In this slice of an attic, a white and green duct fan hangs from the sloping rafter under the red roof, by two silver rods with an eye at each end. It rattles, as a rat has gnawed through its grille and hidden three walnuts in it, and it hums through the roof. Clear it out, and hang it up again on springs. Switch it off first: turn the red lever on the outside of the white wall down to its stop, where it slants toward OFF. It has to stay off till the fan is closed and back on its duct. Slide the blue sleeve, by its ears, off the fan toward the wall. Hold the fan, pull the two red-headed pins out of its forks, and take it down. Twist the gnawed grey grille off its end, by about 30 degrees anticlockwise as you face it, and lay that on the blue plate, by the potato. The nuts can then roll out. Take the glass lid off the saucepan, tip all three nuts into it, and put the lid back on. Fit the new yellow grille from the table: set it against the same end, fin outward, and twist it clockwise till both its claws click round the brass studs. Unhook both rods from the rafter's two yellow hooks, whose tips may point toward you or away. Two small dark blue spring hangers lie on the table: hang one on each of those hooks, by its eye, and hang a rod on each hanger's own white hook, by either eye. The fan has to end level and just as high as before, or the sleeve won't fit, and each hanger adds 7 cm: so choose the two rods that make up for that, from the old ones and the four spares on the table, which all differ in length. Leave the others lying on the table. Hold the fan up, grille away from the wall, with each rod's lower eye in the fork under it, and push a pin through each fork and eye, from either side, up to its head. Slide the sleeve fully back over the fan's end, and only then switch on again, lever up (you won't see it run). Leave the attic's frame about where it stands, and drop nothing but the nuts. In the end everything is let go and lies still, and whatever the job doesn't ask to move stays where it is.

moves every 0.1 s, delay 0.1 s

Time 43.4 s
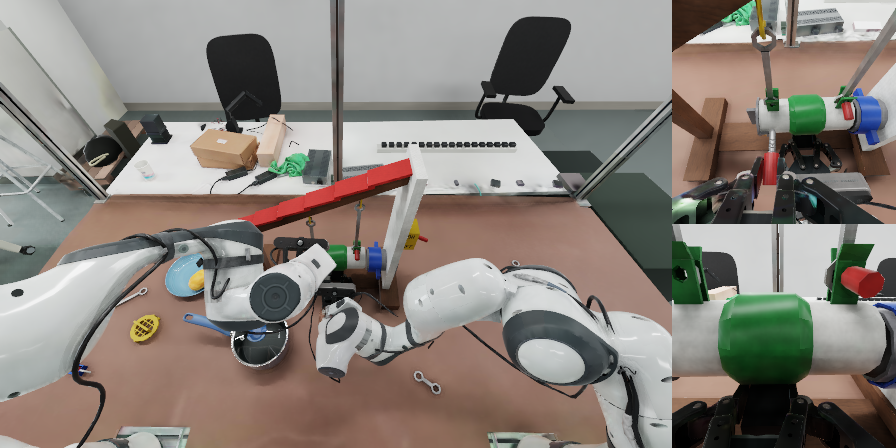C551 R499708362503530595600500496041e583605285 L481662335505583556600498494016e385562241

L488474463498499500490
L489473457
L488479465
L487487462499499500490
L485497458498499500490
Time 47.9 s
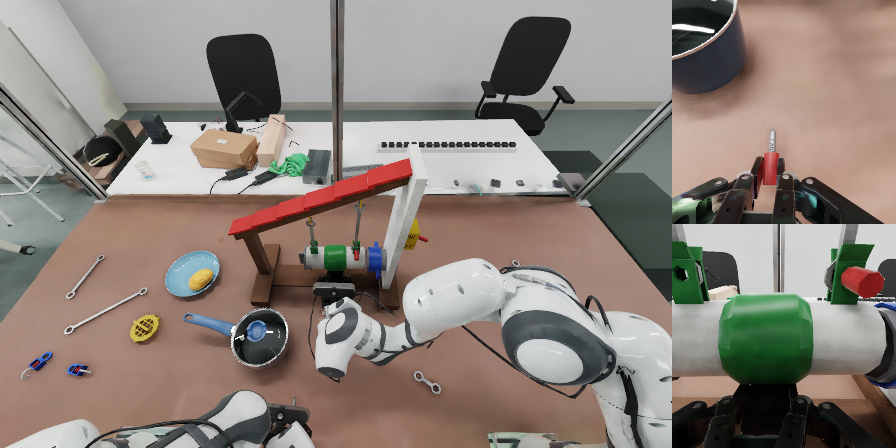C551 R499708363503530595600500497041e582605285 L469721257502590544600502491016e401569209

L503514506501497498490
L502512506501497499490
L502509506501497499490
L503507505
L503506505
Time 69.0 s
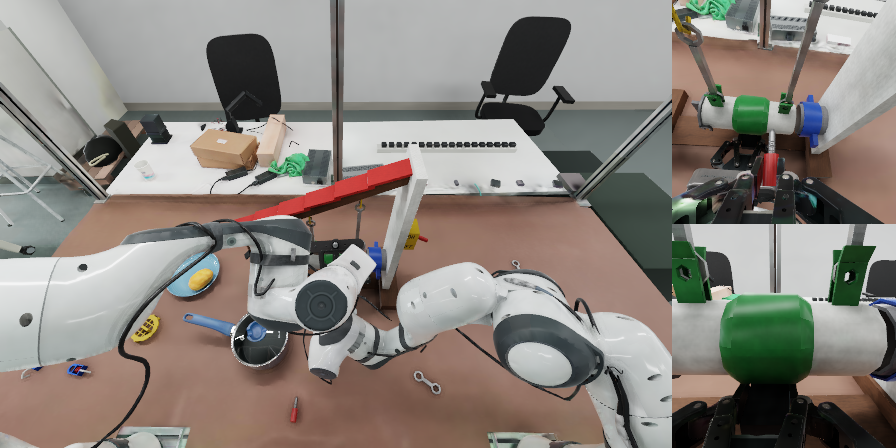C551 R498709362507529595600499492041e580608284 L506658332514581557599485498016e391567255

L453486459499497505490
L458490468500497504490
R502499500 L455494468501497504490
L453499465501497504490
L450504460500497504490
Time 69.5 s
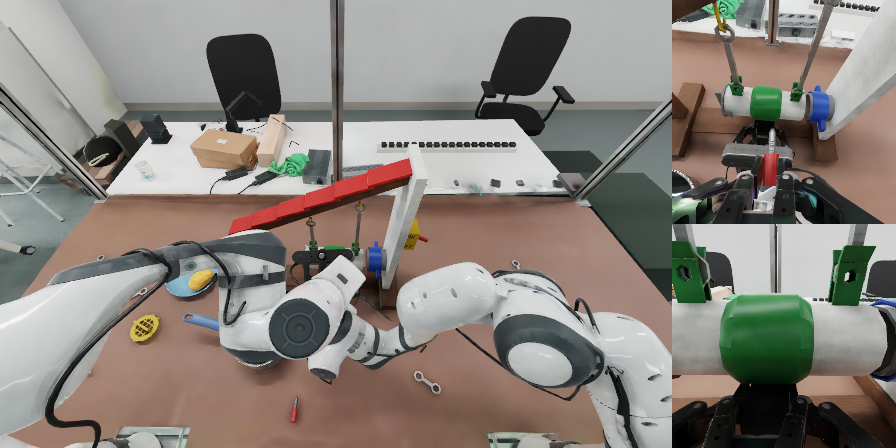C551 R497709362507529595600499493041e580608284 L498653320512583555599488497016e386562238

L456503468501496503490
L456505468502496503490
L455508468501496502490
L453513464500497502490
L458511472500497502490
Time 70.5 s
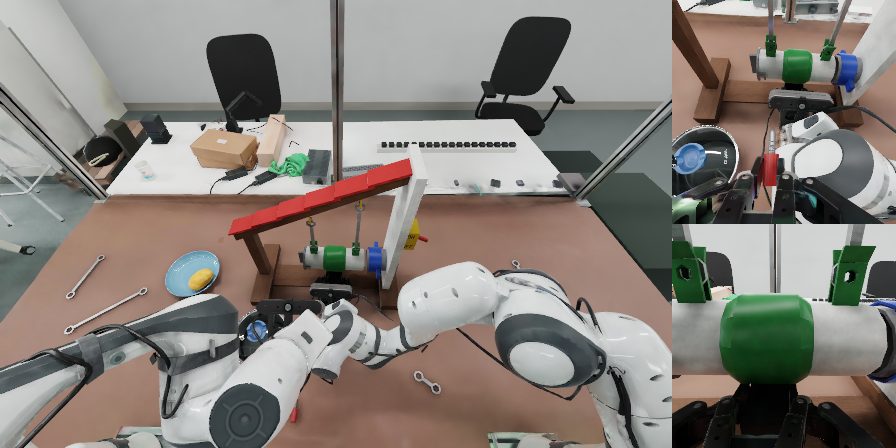C551 R498709362507529595600499493041e580607284 L481661296507585552600493497016e377562213

L459522477500496501490
L458528474500496501490
L463523480500495500490
L464526482500495500490
L465529483501494500490
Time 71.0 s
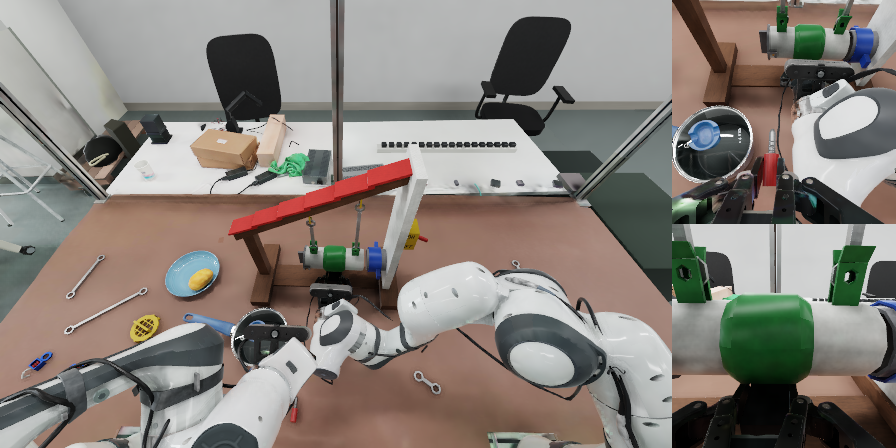C551 R498709362507529595600499493041e580607284 L474669288505586551600496495016e373563208

L464535480500493500490
L468528484501493499490
L468530484501493499490
L468533485501493500490
L467538484501493500490
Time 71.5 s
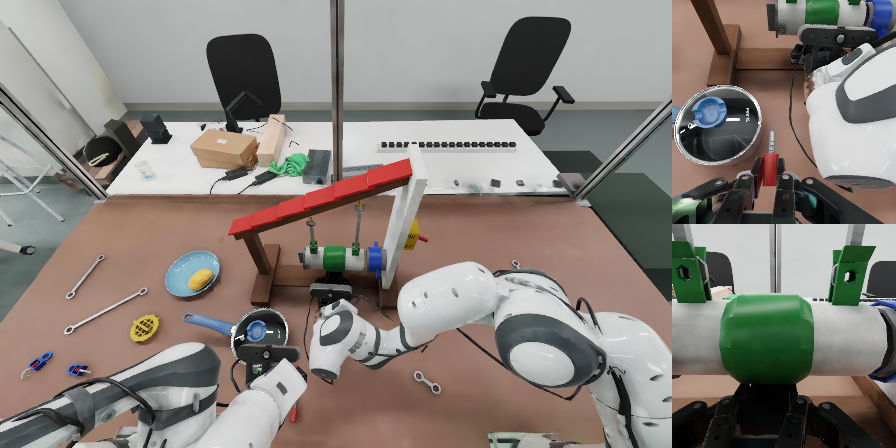C551 R498709362507529595600499493041e580607284 L468681280504587549600498495016e372563206

L470531490501494500490
L470534492501494500490
L469536493500493501490
L468542490500493501490
L472536493500494501490
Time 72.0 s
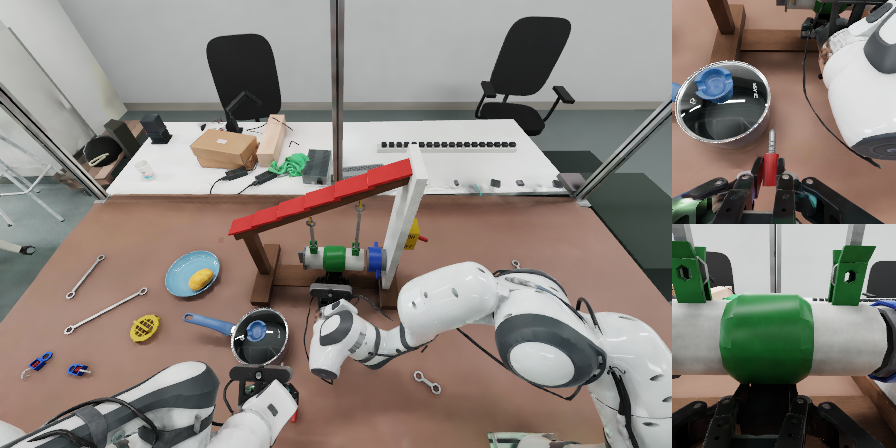C551 R498709362507529595600499493041e580607284 L462692273503587549600498496016e374564204

L472539492500494501490
L472541492500494502490
L470546489499494502490
L473538493499494502490
L474537495498494502490
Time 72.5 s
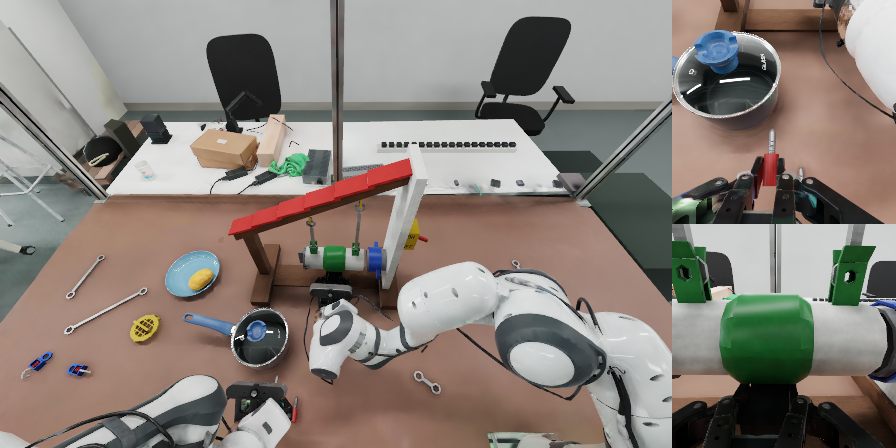C551 R498709362507529595600499493041e580607284 L458705267502587549600500496016e381565204

L475535498499494501490e527502513
L476535499499494501490
L476531500499494501490
L478527502499494502490
L480523506500494502490
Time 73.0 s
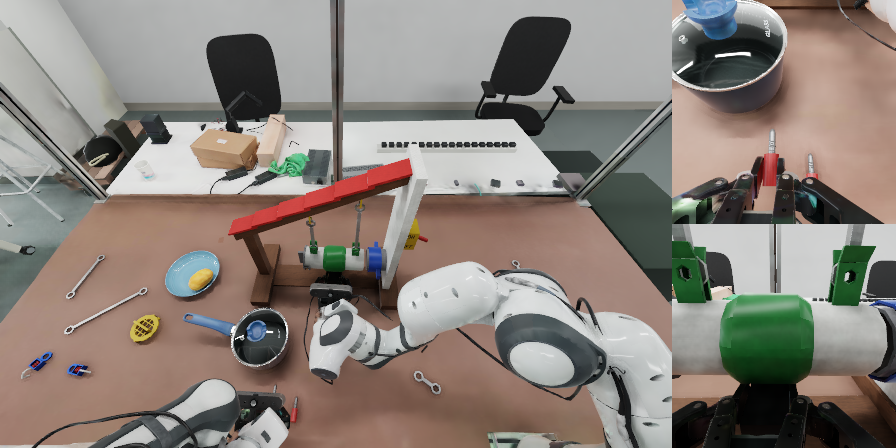C551 R498709362507529595600499493041e580607284 L455715264502588547600500496016e390566207

L481520507501494501490
L482518509502494501490
L482515512503495501490
L482514514504495502490
L482514516504495502490
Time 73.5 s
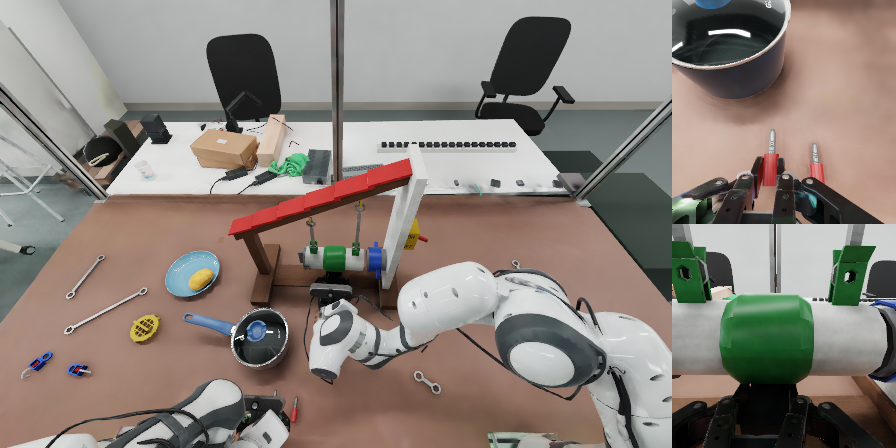C551 R498709362507529595600499493041e580607284 L455721261502590544600500496016e395567208

L482513518505495502490
L481511519506494502490
L480508519506494502490
L481507519507495502490
L481506518507495502490
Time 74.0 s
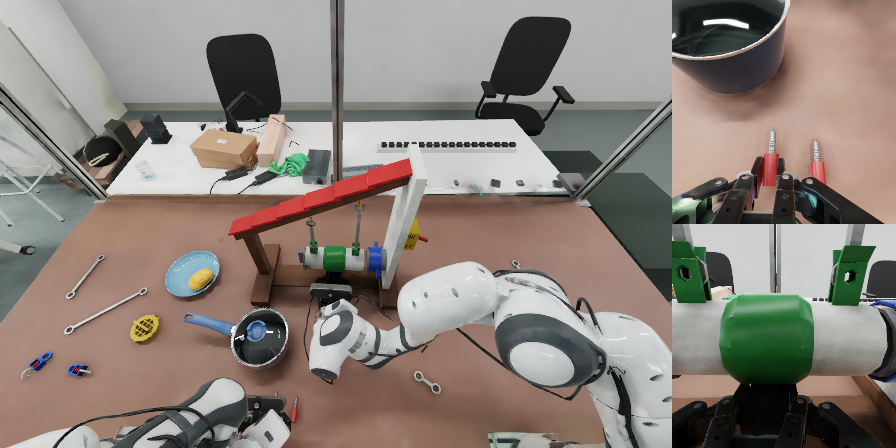C551 R498709362507529595600499493041e580607284 L455723261502590543600500497016e398568208

L481506519507495502490
L481505519506495502490
L481505519506495502490
L481505519506495502490
L480505519506495502490
L480505519506495502490
L480505519506495502490
L480505519506495502490
L480505519506495502490
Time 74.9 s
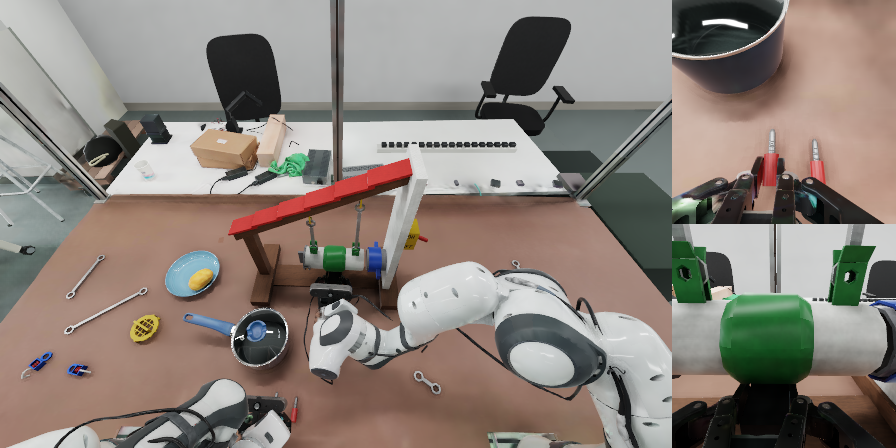C551 R498709362507529595600499493041e580607284 L455723261502590543600500497016e398569208

L481505517506495502490
L484505513505497502490
L490504507503498501490
L494503503
L495502502
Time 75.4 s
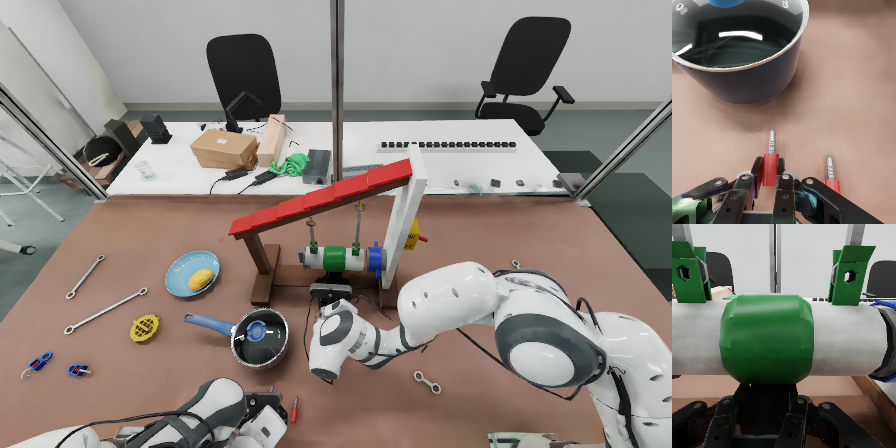C551 R498709362507529595600499493041e580607284 L452724265499588548600501501016e400570204

L496502501
L496502501
L496502500
L496501500
L496501500
L496501500
L496501500
L496501500
L496501500
L497501500
L498501500
hold
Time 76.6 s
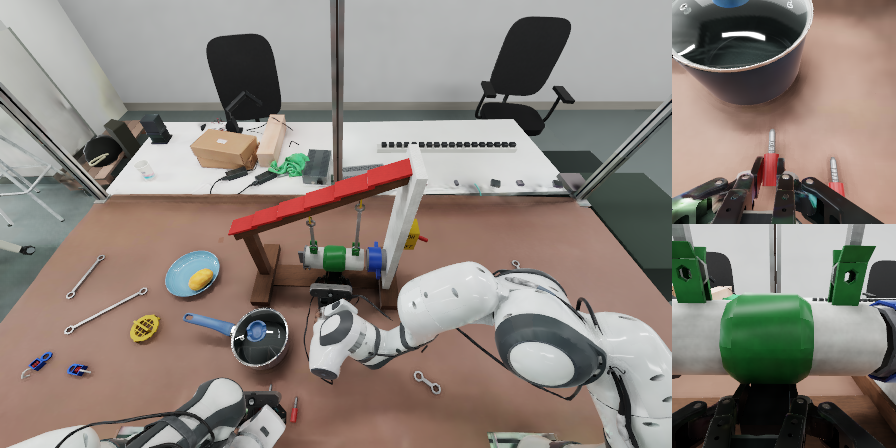C551 R498709362507529595600499493041e580607284 L451724265498588548600501501016e400571204

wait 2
R498508500 L500503500
R496515500500499499490 L500506500
R495522501 L500509500
R493526502 L500511501
R487525503 L501508502501500500522
R482522504501499500490 L502505502501500500522
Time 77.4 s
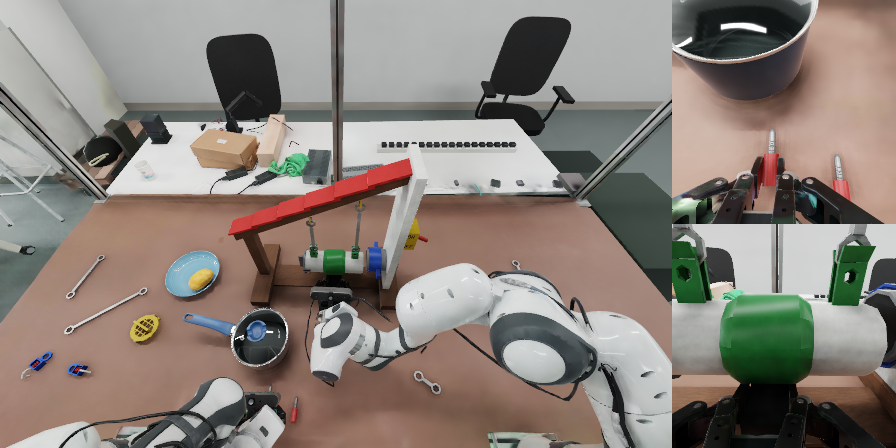C551 R498714361506530595600498494041e579610285 L450727265498588547600501501016e402572203

R473514503 L503502502501500500522
R466507501 L504500501501500500512
R471499486 L505500500
R478494472502499498490 L505500500
R487490460503500498490 L505487494
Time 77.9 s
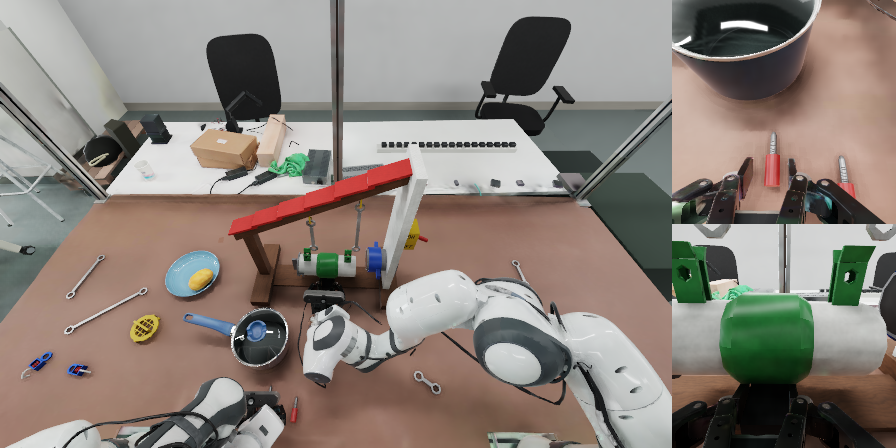C551 R490719360504531595600501495041e576617285 L449728265498588547600502501037e403573202

R495487454503502498490 L505474488
R503489463502503498490 L504474487e462476520
R504477465506504500490 L488469482496494504500e445466545
R505465468510504503490 L470469481490487507500
R503448472516505506490 L453466484486481511500e430470539
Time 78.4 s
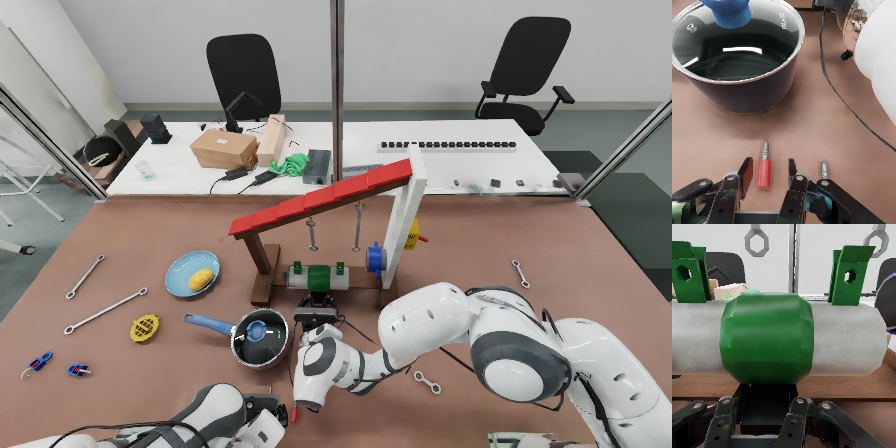C551 R485716347503527596600501496041e572616280 L452718266500585553600499502037e394569202

R499437473520504508490 L439467483481476514500e428477526
R497431475522504509490 L429469481478474517500e431486510
R495430477523504509490 L426466481478474518500e436494497
R495435482523503508490 L434463487478476516500e448499491
R495441486522502508490 L447459496480479513500
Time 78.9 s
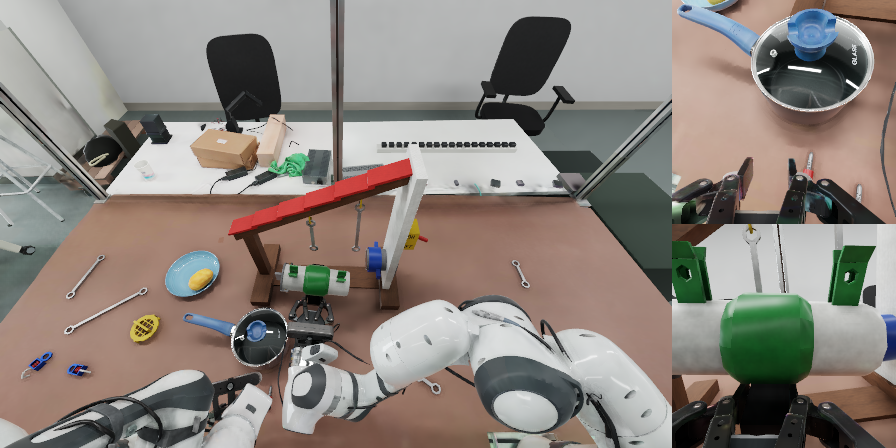C551 R482696338507505600599514493041e567613273 L436706267476590537595513530037e375563209

R495452490518502506490 L463460508481481509500
R496460493515502505490 L473463513479483507500
R497471496511502503490e496503495 L483475508481487505500
R499479498508501501490e498503499 L488478509478488503495
R500488500505501500490 L490479510476488501495
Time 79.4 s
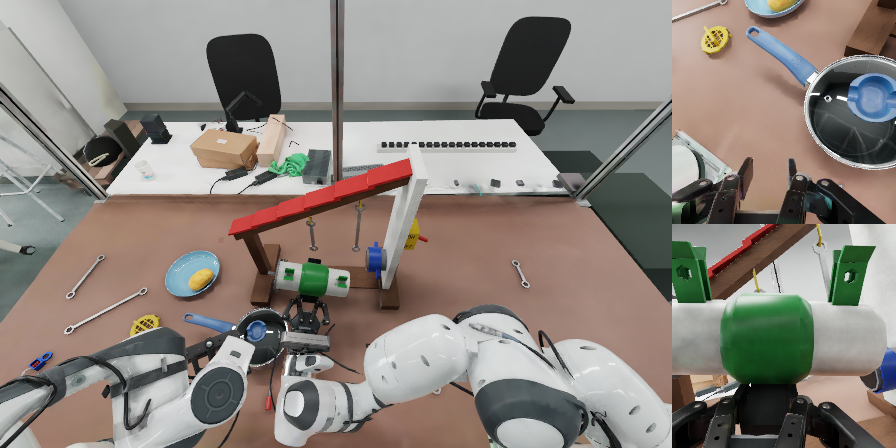C551 R480682334508488599597522495041e565612268 L424691276463591517584524549037e367563207

R502495500503502499490 L493484505477490501500
R503497500 L496484509475489499500
R503498500 L498484510473488497500
R503498500 L501489505474491497500
R502498500e501507507 L502486509473490494500
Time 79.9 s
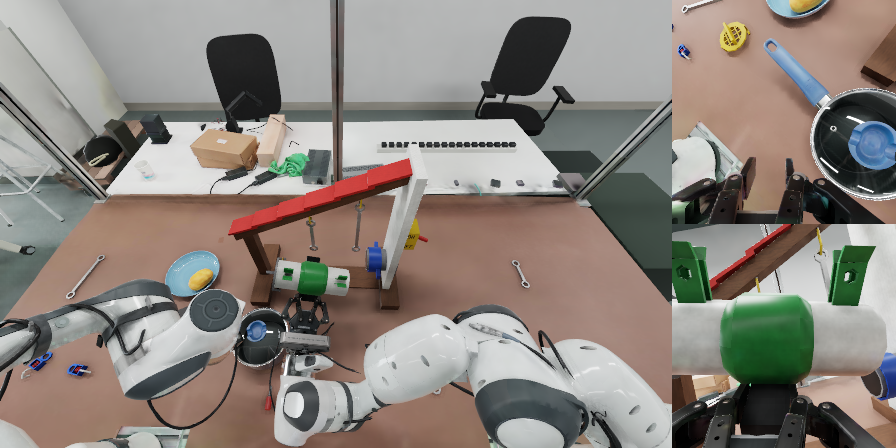C551 R479680334508486599597523496041e565612268 L420681286464593498576530557032e369562212

R502498500e502507508 L503484511472490492500
R503500500 L505487506475492493500
R504501500500502498490 L505484510475492490500
R504501500501502497490 L506482512474491488500
R503500499501502497490 L507486507477493489500
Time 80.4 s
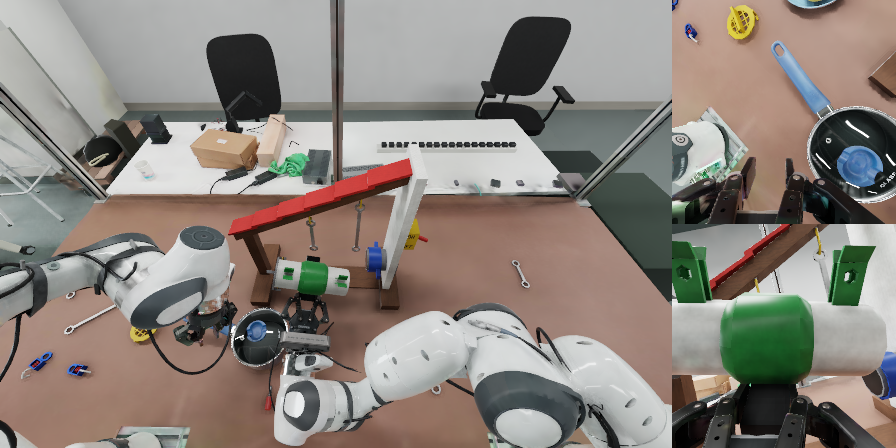C551 R479680334508486599597524496041e565613269 L418673295474594478570534562032e371560221

R503499498501502497490 L506483512477493487500
R503499498501502497490e501507507 L508481515477493484500
R503499498501502497490e502508508 L510485509479495486500
R503500499501502497490 L509482514480494483500
R504501500501502496490 L510480517479493480500
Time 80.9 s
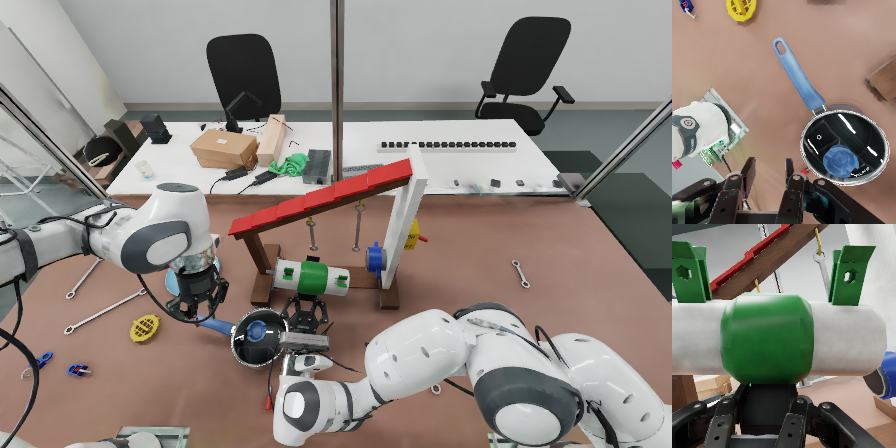C551 R479680334508486599597525496041e565614270 L416665304490592462567534566032e372560230

R504501500501502496490 L510476521480492476500
R504500499501502496490 L508473526480492474500
R504499498501502496490 L508472529483492472500
R503499498501502496490 L509472530484492471500
R503499498501502496490e502507508 L510472530487492471500
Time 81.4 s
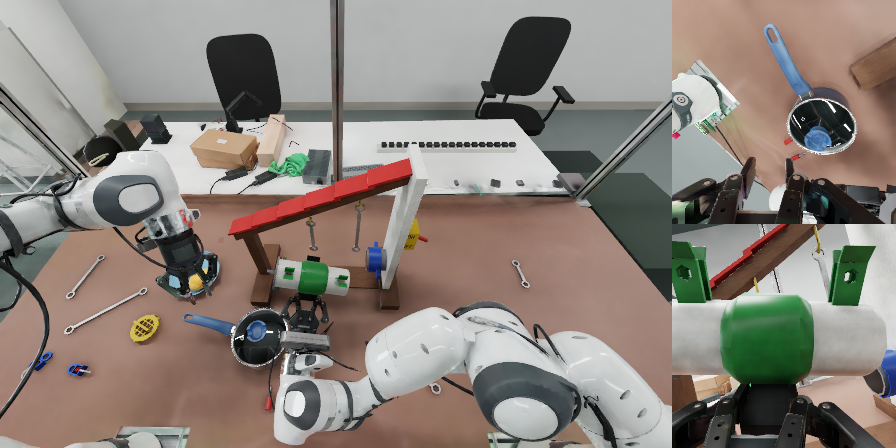C551 R479680335508486599597526496041e566614271 L415655315518586451563528572032e372560239

R504499498501502496490e502508509 L510472530489493470500
R504500499501502496490 L512474528493493470500
R505501499501502496490 L514477527495493469500
R505501499501502495490 L519484523498493469500
R504499498501502495490 L522489519500494469500
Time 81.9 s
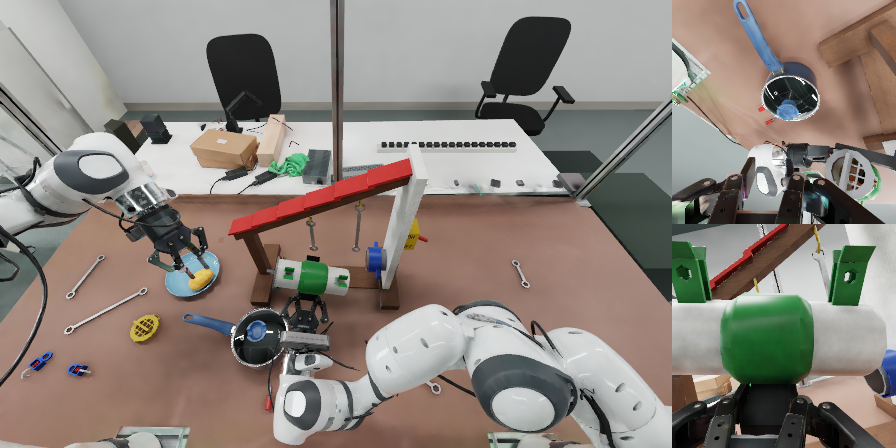C551 R479680335508486599596526496041e566616273 L415645328550574454557512581032e369561246

R504499497501502495490 L528498515503493470500
R504498497501502496490 L532506511505492471500
R504499497501502496490e502507507 L537516507507491472500
R504499498501502496490e503507508 L540521502509490473500
R505500498501502496490 L541523498511489473500
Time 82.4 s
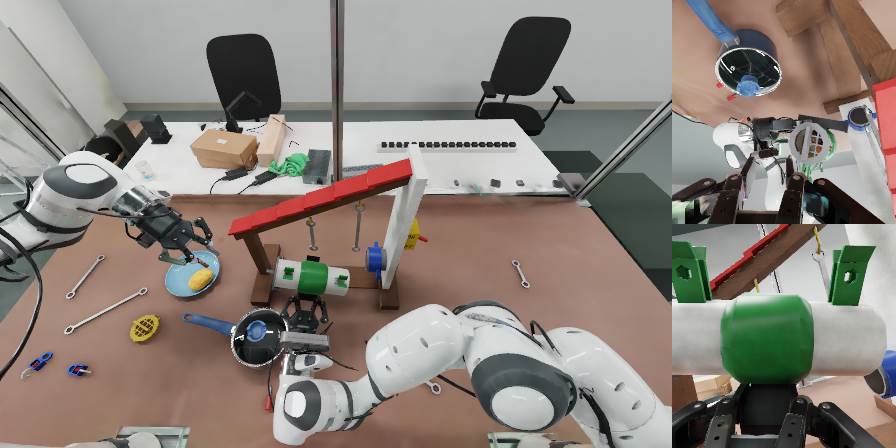C551 R479680334508485599597526496041e566616273 L422644335575558467547491588032e368561247

R505502499500502495490 L541522496512489474500
R505501499500502495490 L541520494512488475500
R504500498501502495490 L542519494513488476500
R504499497501502496490 L541517494512489478500
R504499497501502496490 L537515495511490481500
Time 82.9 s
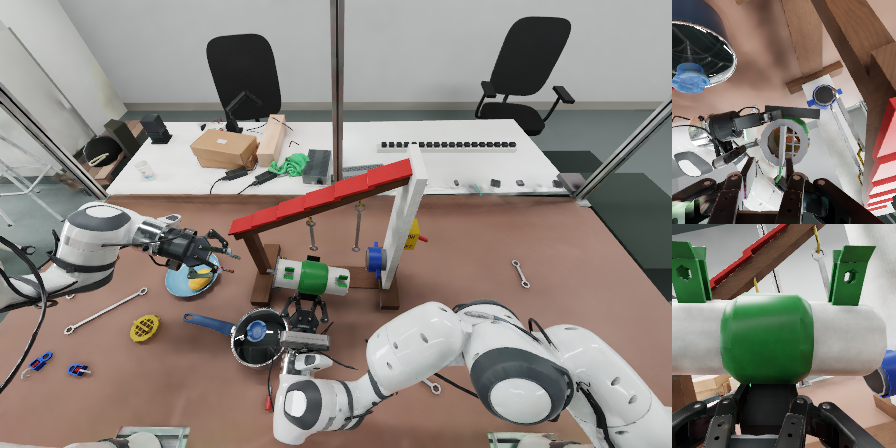C551 R479680335508486599597526496041e567617275 L434653336592537486527469591032e369561246

R504499497501502496490e502506507 L530511496508492485500
R504500497501502496490e503507508 L527507498506495489500
R504501498500502495490 L524504500504497492500
R505502499500502495490 L524503502503498494500
R505501499500502495490 L523503502503499494500
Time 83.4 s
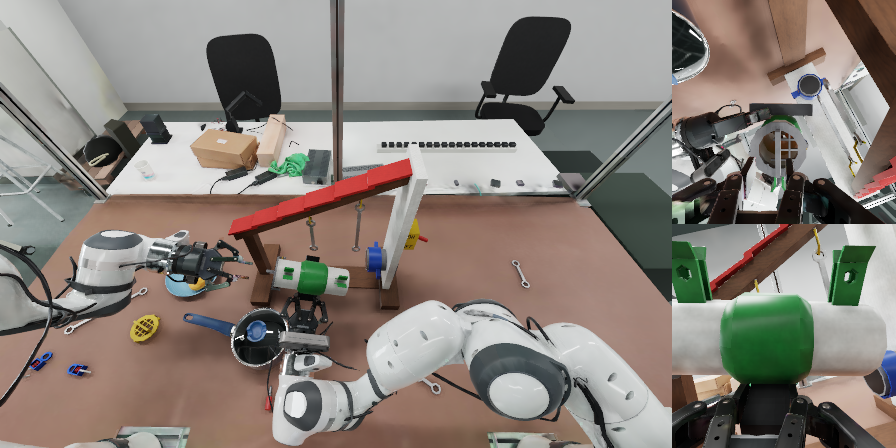C551 R479680334508486599596526496041e567618276 L441657334596527496516460590032e370561246

R505500498501502496490 L522504501503499494500
R504499497501502496490 L521505501502499495500
R504499497501501496490 L520507501502499495500
R504500497501501496490 L519507502502499495500
R504500497501502496490 L517506502501499495500
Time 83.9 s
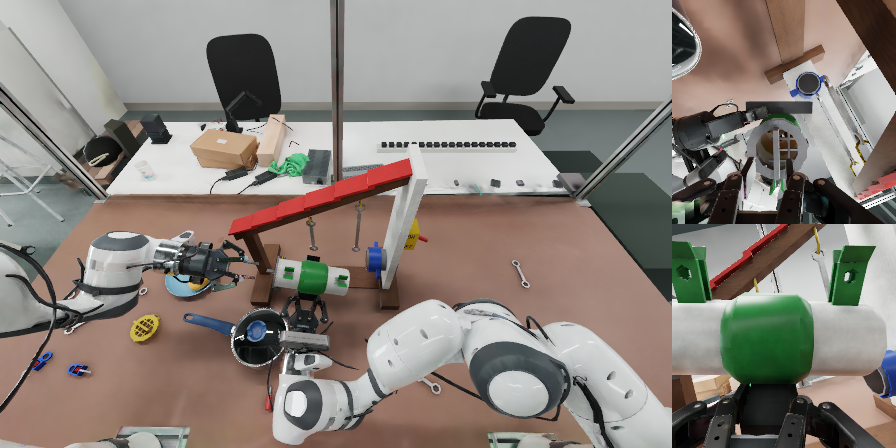C551 R479680335508486599596526495041e568618276 L445657334596527496515459590032e370561246

R505500498501502496490e502506506 L514506502501499495500
R505500498501502496490e502506506 L513505502501500495500
R505501498500502495490 L512505502501499495500
R505502498500502495490 L512505502501499495500
R505501498500502495490 L512505502501499495500
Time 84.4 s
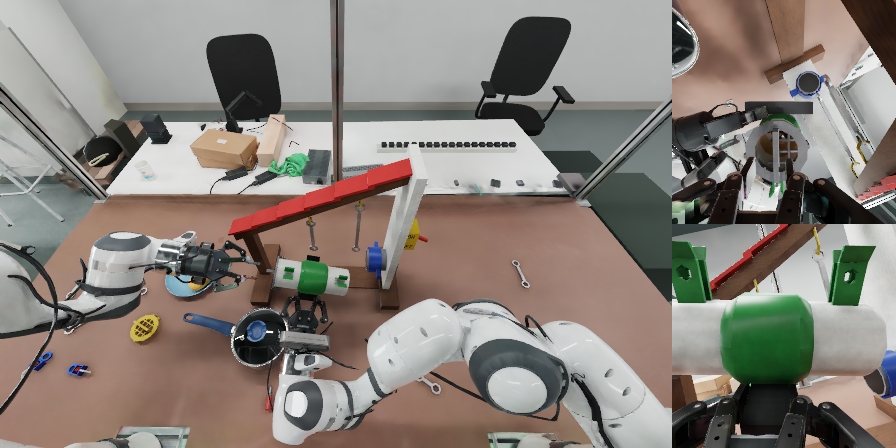C551 R479680335508485599596526496041e568619277 L446657334596527496515459590032e371561246

R504500497501501495490 L512505502501500495500
R504500497501501495490 L512505502501500495500
R504500497501501496490 L511505502501500495500
R505500498500502496490 L509503503501500495500
R505500498500502496490 L508502503501500496500
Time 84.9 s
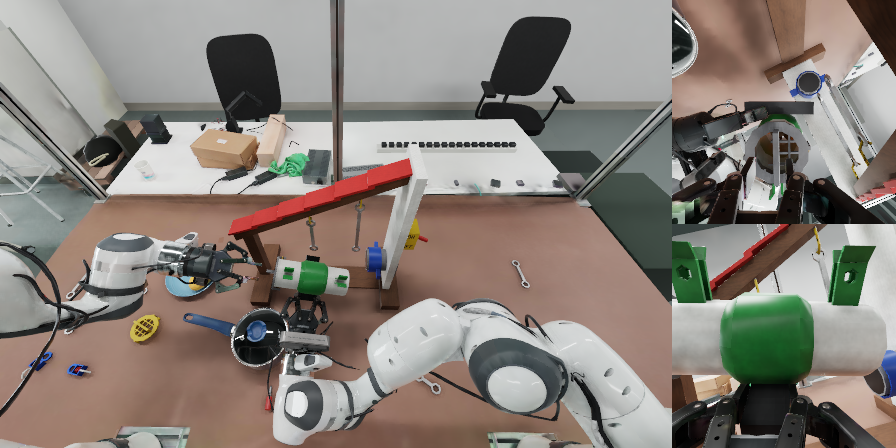C551 R479680335508485599597526496041e568619277 L447658334596526496515459590032e371561247

R505500498500502496490 L508501503501500496500
R505500498501502495490 L508500503501500496500
R505500498501502495490 L508500503501500496500
R504501498501501496490 L508500503501500496500
R503501498500501497490 L508500503501500496500
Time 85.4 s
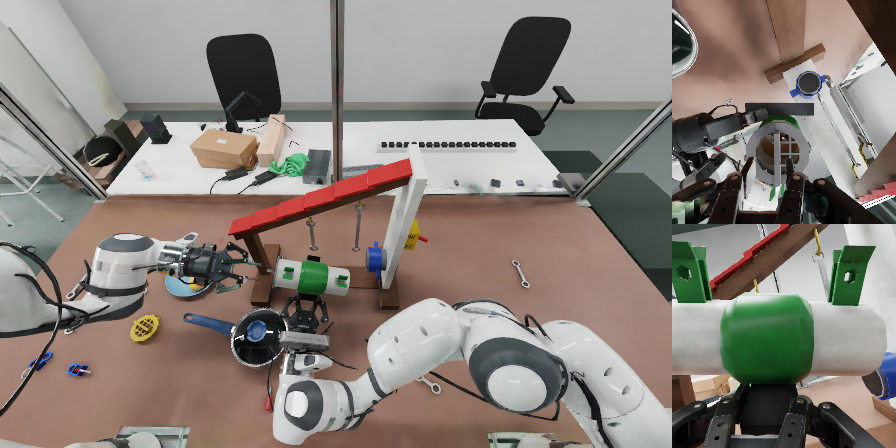C551 R479680335509485599597525495041e568619277 L447658334596526496515459590032e371561247

R503500498500501497490 L508500503501500496500
R503500498500501497490 L507501502501500496500
R503500498500501497490 L505501501501500497500
R503500498501501497490 L502500501
R503500498501501497490 L501498501
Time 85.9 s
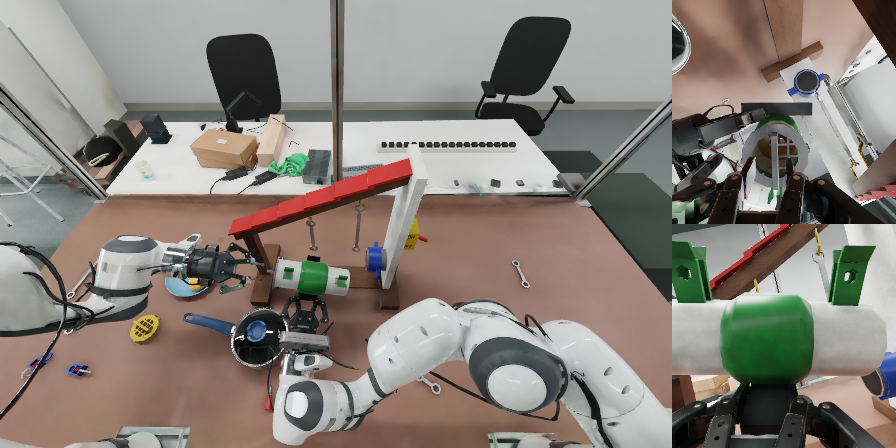C551 R479680334509485599597524495041e568619277 L449659334597524497513458590032e371561249

R502500499 L500496501
R502501499 L500496501
L500496501
L500496501
L500496501
L500496501
L500497501
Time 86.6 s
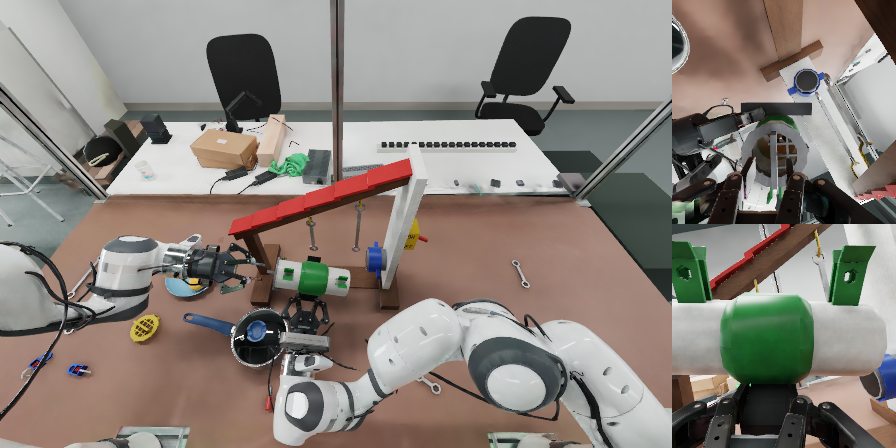C551 R480680334509485598597523495041e568619277 L450659334597523497513457590032e371562249

L499498501
hold
hold
hold
hold
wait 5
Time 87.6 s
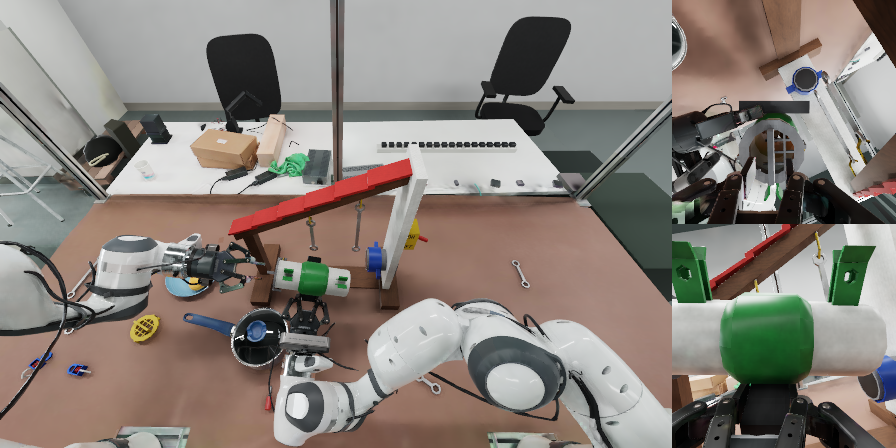C551 R480680334509484598597522494040e568620277 L449658335597522497512457589032e371562249

L504503500500501499500
L507505500
L510506501
L513506501
L516505501
L518504500
L516504500
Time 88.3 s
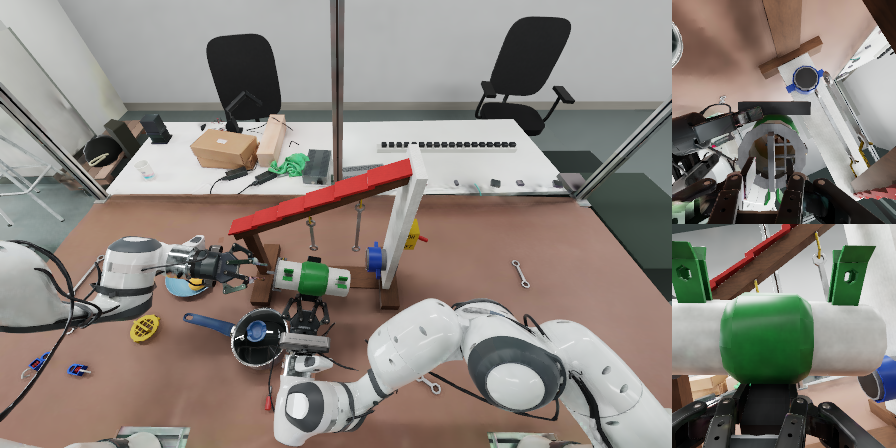C551 R480680334509484598597522494040e568620277 L451659335598521497512457589032e372562251

L515504500
L514505501
L513506501
L511506501
L509506501
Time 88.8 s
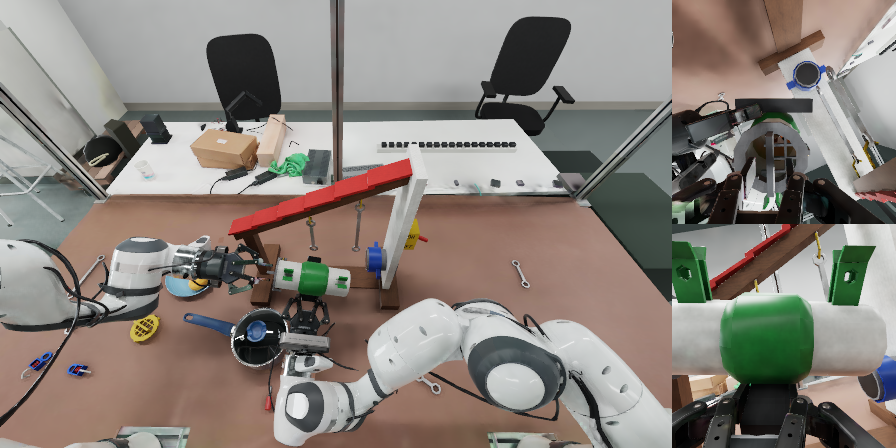C551 R480680334509484598597522494040e568620277 L455659334598519496512457589033e373563253

L507505502
L506505502
L505504501
L504503501
L503503501
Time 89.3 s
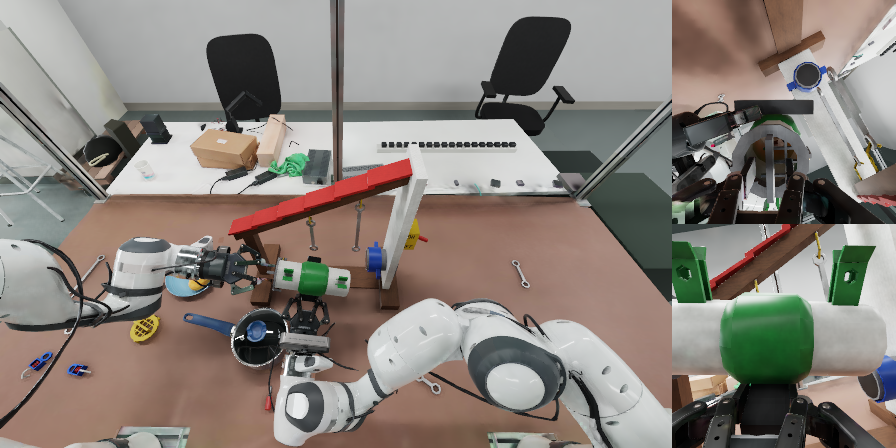C551 R480680334509484598597522494040e568620277 L456660334598520496513457589033e373563253

L503502500
L502502500
L502501500
L502501500
L502501500
L502501500
L502501500
L502501500
hold
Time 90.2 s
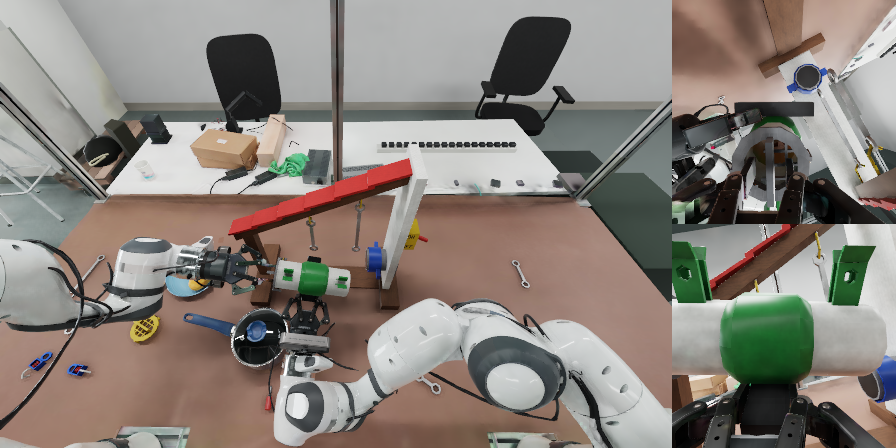C551 R480680334509484598597522494040e568620277 L457661334598521496513457589033e373563253

hold
hold
hold
L500499500500501500468
L500499500500501500468
L500499500500501500469
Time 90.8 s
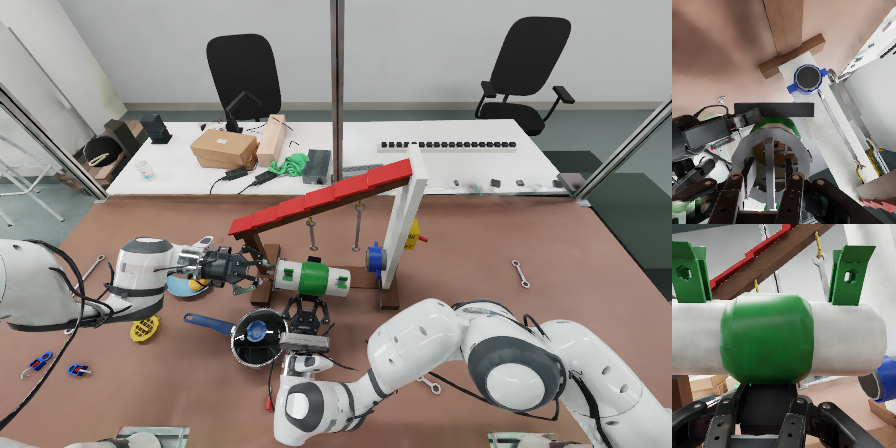C551 R480680334509484598597522494040e568620277 L457661334598522496513457589031e374563253

L499500499500501500486
L499501499499501500493
L499501499499501500493
L499501499499501500493
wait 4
L499501499494500500493
L499501499489498500493
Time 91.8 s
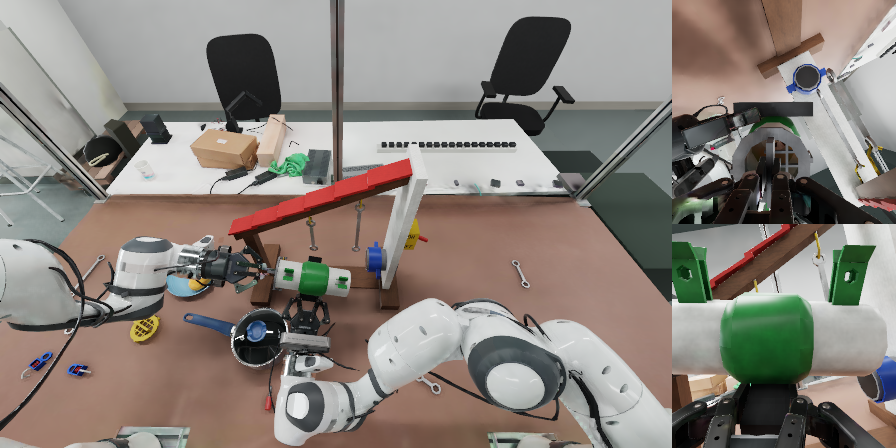C551 R480680334509484598597522494040e568620277 L457660335598522497513457589007e374563253

L498500499484497500493
L498500499482497500493
L498500499480496500493
L498500499479496500493
L498500499479496500493
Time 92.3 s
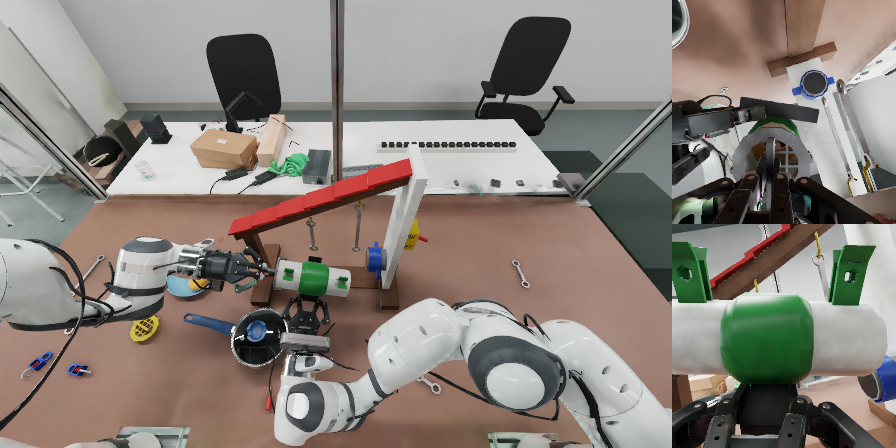C551 R480680334509484598597522494040e568620277 L457661335598522496509474596007e374563253

L498500499479496500493
L498500499480496500493
L498500499480496500493
L499500499483496500493
L499500499485497500493
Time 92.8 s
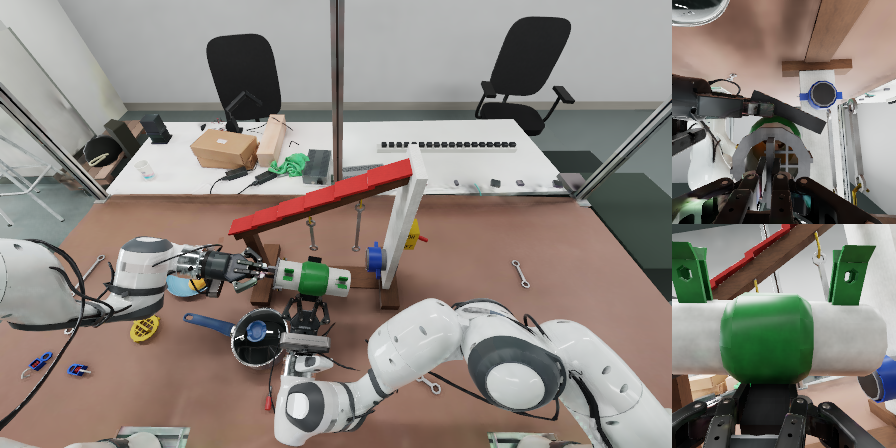C551 R480680334509484598597522494040e568620277 L457661335598522496504499600007e374563253

L499500499490498500493
L499500499494499500493
L496499499
L493499499499500499493
L491498499
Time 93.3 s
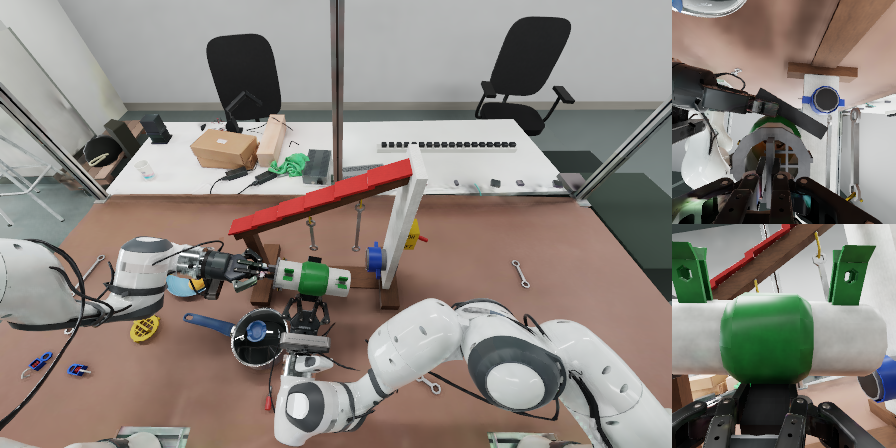C551 R480680334509484598597522494040e568620277 L457661335598522496502508600007e374563253

L488498499
L489499499
L489499499
L490500498
L491500498
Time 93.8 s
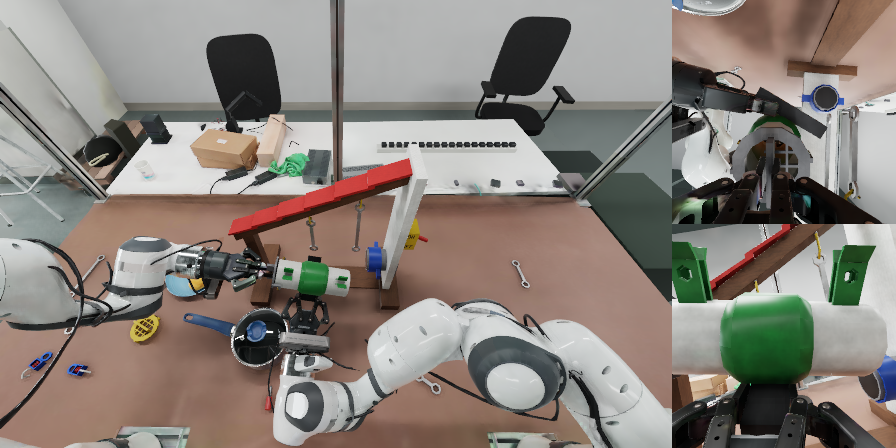C551 R480680334509484598597522494040e568620277 L456660335598521496502509600007e373563253

L491500498
L492500498
L492500498
L492500498
L492500498
L492500498
L492500498
L494500498
L497500498
L499499498
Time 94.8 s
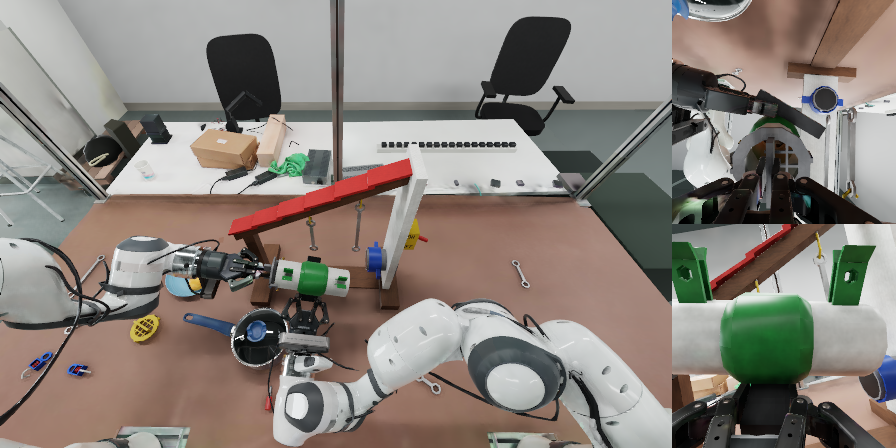C551 R480680334509485598597522495040e568620277 L454661335598521496502509600007e373563253

L500498498
L500498498
L500498497
L500498497
L501498497
L501498497
L501498497
L501498497
L489495497
L478493497500501500493
L464495501499501504493
L456498506499500508493
L465496506499499508493
L468498509499499511493
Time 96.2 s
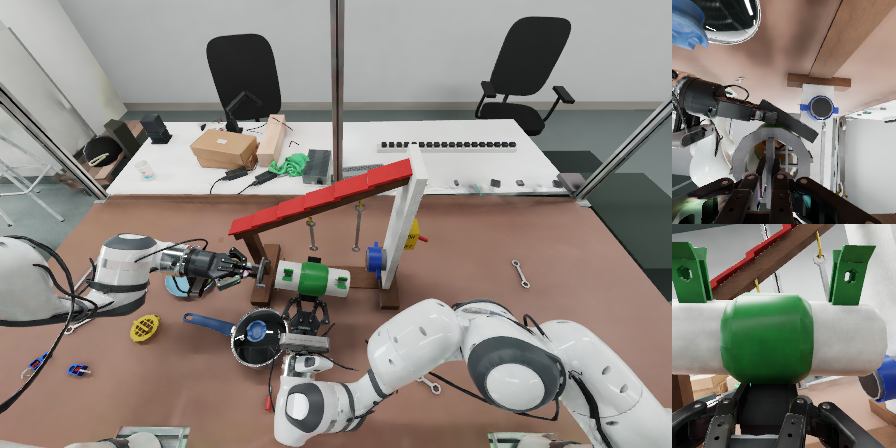C551 R480680334509484598597522495040e568620277 L443663337597526495502510599007e371563253

L469502511499499514493
L468506514499498516493
L464508517500497518493
L462509519500497519493
L464508518500497518493
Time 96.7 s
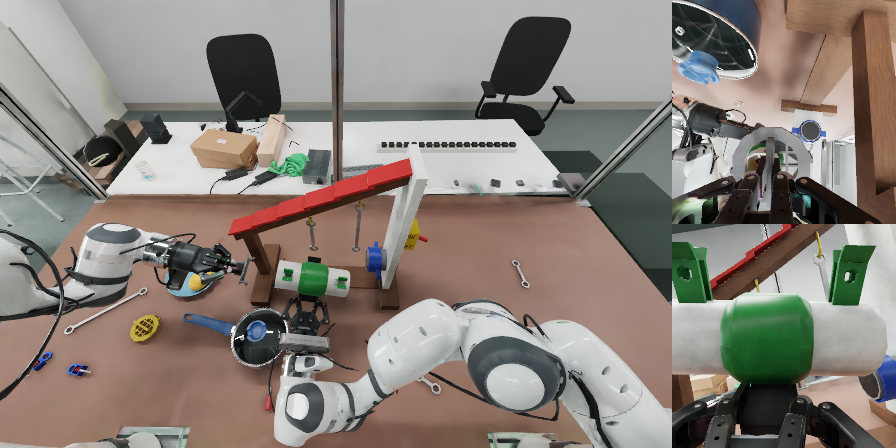C551 R480680334509484598597522495040e568620277 L430667341591542495499512599007e369562252

L463508519500497518493
L463508519500496518493
L464509519500496518493
L463509520500497518493
L463510520500497518493
